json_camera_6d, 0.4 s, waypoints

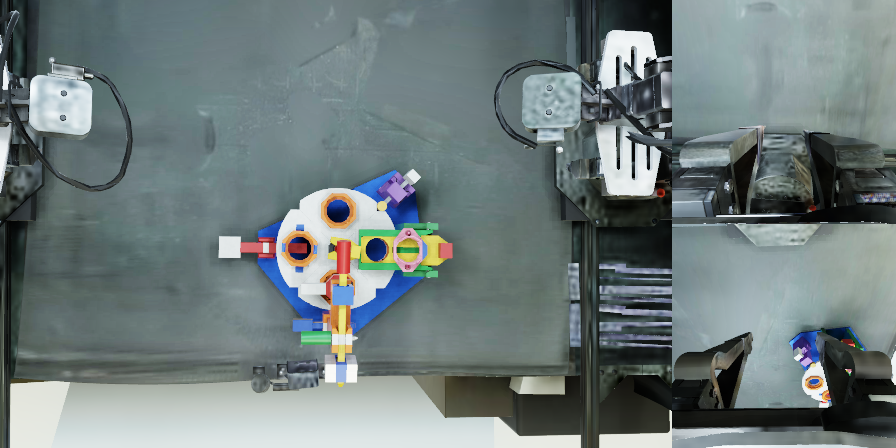R 260 -98 628, -16 3 99, -2 100 -3, 62. L -322 -96 598, 3 3 100, 2 100 -3, 30. Camera 852, 6 -3 -100
{"right": {"position": [0.260, -0.098, 0.628], "rotation": [0.987, 0.026, 0.156, -0.021, 0.999, -0.030], "gripper": 0.062}, "left": {"position": [-0.322, -0.096, 0.598], "rotation": [0.999, -0.017, -0.030, 0.016, 0.999, -0.028], "gripper": 0.030}}

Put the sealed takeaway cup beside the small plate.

{"right": {"position": [0.259, -0.098, 0.630], "rotation": [0.989, 0.019, 0.144, -0.015, 0.999, -0.029], "gripper": 0.063}, "left": {"position": [-0.322, -0.096, 0.598], "rotation": [0.999, -0.017, -0.030, 0.016, 0.999, -0.028], "gripper": 0.063}}
